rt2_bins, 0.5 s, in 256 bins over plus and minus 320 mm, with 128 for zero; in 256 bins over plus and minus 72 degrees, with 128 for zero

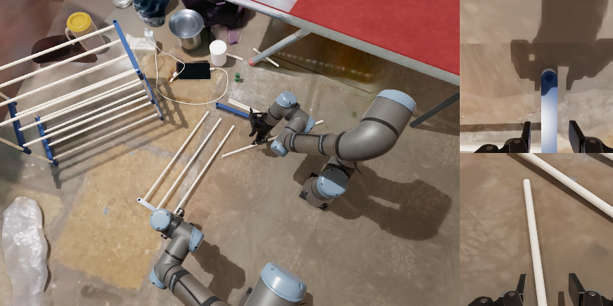R 402 -353 56, 21 43 -88, 69 -70 -18, 46. L 483 182 82, 0 0 -100, 0 100 0, 42. Camera 245 115 1383, 16 -25 -96, -85 -53 0

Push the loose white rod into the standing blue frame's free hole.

0 130 135 130 124 120 134 120 128 128 128 128 128 128 131
